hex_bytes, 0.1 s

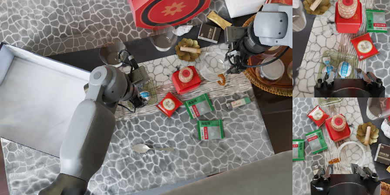R 252 1075 379, -16 99 -1, -4 1 100, 41. L -8 1171 307, 31 94 13, 43 -1 -90, 41. Camera 1200, 0 97 25, 100 0 0

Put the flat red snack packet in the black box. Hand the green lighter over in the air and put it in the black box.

78C7817EE80B8057A487685681078C82A83A7D28A2
